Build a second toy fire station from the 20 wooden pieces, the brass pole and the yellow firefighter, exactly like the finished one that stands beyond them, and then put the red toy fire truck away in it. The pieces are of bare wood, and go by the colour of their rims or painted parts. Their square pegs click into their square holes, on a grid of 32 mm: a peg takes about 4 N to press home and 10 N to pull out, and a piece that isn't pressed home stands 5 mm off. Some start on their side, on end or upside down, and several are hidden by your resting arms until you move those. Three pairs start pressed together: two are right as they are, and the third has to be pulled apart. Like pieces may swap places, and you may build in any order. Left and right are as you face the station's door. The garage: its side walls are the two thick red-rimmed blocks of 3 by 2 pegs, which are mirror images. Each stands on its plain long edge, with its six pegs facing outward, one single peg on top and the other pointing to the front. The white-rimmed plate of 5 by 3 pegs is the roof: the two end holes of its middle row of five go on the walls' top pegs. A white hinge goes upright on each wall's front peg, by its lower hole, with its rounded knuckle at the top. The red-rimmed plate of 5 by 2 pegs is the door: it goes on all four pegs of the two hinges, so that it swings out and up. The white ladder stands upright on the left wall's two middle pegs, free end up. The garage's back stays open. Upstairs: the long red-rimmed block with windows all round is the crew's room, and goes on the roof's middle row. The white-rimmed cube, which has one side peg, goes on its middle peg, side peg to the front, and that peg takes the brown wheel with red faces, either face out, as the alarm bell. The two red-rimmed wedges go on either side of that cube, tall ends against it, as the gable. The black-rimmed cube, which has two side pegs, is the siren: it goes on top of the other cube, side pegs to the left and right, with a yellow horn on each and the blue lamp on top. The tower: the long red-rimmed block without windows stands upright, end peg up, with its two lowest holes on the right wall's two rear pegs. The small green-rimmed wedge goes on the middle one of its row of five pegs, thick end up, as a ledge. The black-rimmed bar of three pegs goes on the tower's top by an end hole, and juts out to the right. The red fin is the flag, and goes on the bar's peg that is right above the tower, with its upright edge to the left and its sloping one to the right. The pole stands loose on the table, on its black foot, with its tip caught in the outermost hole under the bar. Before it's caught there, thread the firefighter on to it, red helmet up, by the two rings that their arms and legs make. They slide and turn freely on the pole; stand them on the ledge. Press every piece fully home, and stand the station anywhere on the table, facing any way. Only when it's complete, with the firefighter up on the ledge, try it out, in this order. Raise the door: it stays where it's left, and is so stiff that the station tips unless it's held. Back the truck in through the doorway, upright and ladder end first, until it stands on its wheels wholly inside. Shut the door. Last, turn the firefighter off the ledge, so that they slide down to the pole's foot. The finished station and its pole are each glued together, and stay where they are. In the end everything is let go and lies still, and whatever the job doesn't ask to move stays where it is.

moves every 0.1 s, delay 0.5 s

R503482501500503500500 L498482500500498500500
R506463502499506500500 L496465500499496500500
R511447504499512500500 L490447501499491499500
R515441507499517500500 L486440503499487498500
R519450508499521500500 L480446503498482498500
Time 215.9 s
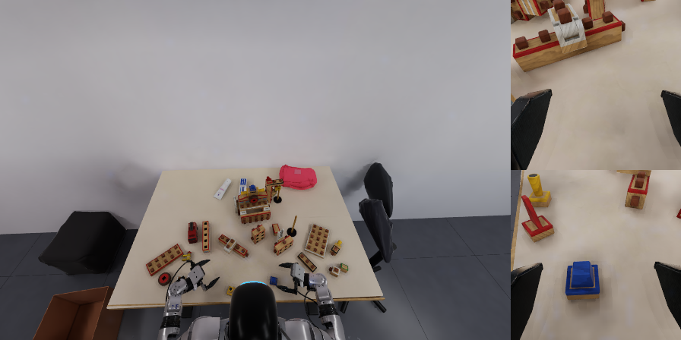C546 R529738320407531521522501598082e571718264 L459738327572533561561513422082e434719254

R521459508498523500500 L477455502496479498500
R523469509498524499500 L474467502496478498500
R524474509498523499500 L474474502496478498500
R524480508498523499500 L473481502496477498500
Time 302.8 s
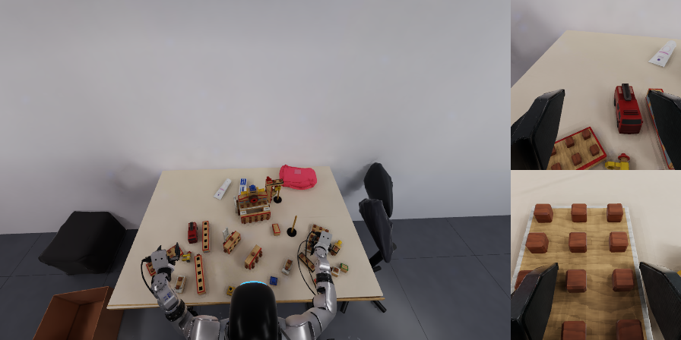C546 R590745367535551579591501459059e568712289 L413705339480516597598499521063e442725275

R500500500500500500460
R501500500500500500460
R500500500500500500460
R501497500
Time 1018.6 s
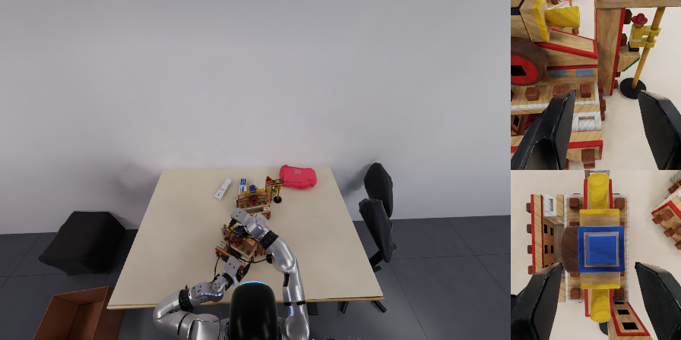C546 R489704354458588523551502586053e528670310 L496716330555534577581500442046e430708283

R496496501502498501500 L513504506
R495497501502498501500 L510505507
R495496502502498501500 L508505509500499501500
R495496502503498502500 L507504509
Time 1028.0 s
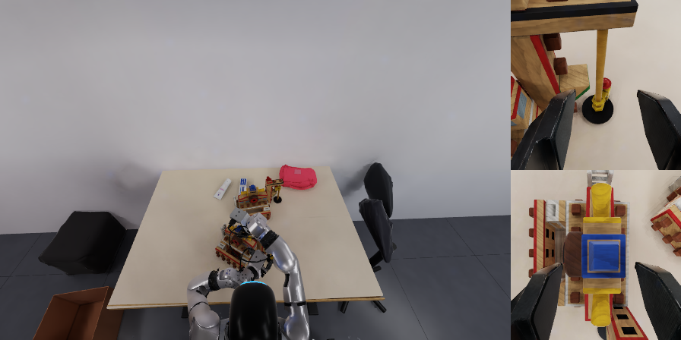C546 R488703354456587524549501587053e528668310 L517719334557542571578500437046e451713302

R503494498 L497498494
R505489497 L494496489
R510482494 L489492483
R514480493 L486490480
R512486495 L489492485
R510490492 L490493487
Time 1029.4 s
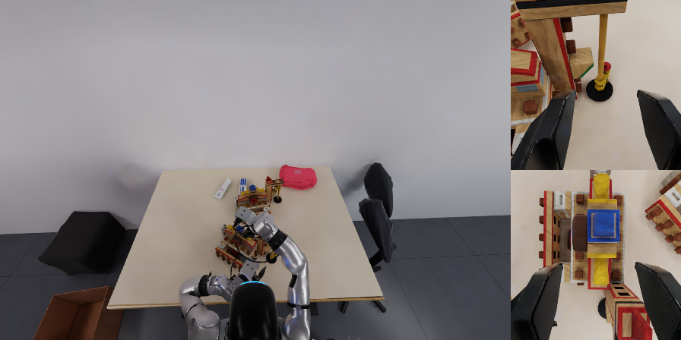C546 R494694350456587524549501587053e535663308 L509715325557542571578501437046e444711299

R506499495 L494498497
R504498497 L499500496
R503499499
R502499500
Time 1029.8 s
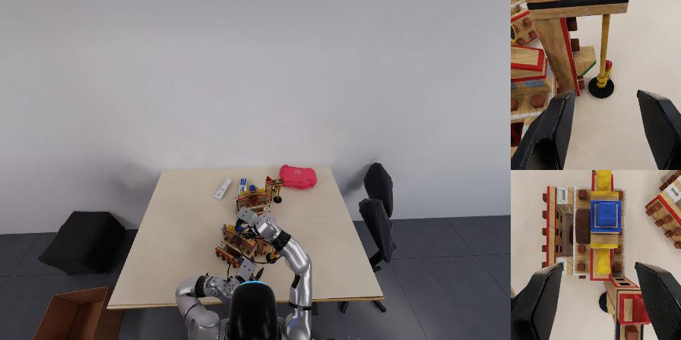C546 R496692348456587524549500587053e537661307 L507714324557542571578501437046e441710298

R502499501
R502499501
R502499501
R502499501
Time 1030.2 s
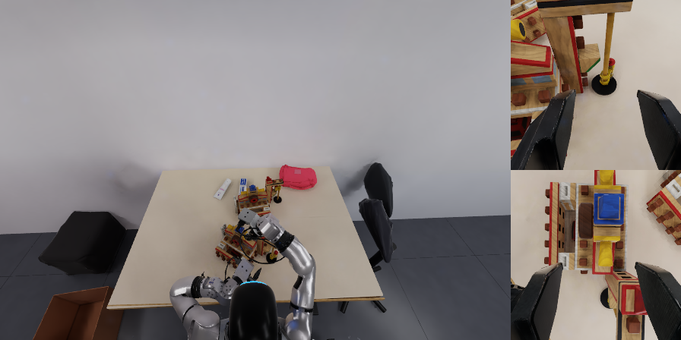C546 R497692346456587523548501588053e539659306 L505713323557542571578501437046e438706297

R502499501
R502499501
R502499501
R502499501
R502499501
R502499501
R502499501
R501499501
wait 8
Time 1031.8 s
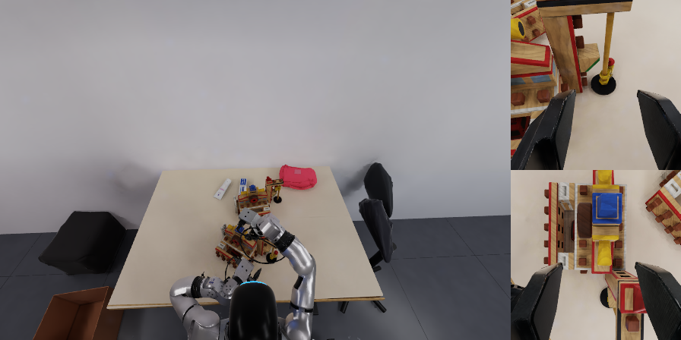C546 R497691347456587524549501587053e540659306 L505713323557542571578500437046e438706297

done
